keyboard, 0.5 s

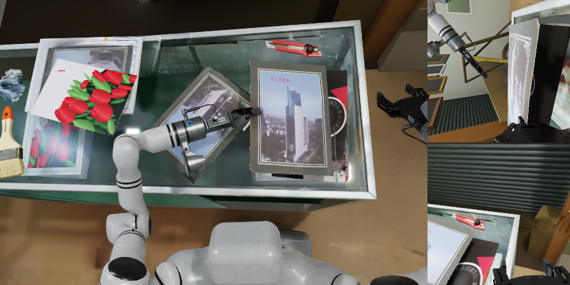R 316 737 289, -19 59 78, 97 0 23, 62. L -3 750 266, 92 23 31, -24 97 0, 2. Camera 849, -15 96 25, 99 15 0

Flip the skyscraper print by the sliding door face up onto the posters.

L> d31 f12 w1 i1 e1 j1 x2
